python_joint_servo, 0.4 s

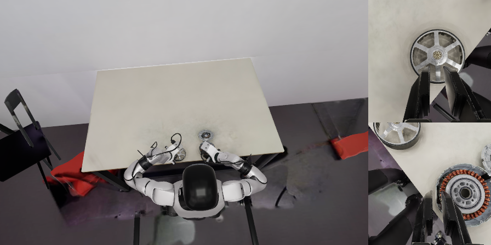R joints -21 -56 29 -36 56 57 4, 244 -69 43, 42 56 -72, 81 -59 1, 13. L joints -43 61 -36 -30 -87 74 20, 251 99 53, 35 -32 -88, -77 -64 -8, 17. Camera -123 45 1114, 48 0 -88, -5 -100 -2
right.servo_j([-0.370, -0.978, 0.499, -0.626, 0.977, 0.993, 0.062])
right.gripper.move(0.013)
left.servo_j([-0.749, 1.057, -0.628, -0.515, -1.524, 1.291, 0.351])
left.gripper.move(0.017)

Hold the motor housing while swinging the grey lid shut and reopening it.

right.servo_j([-0.248, -1.001, 0.298, -0.483, 1.126, 0.884, 0.154])
right.gripper.move(0.014)
left.servo_j([-0.901, 0.971, -0.712, -0.486, -1.766, 1.285, 0.564])
left.gripper.move(0.018)
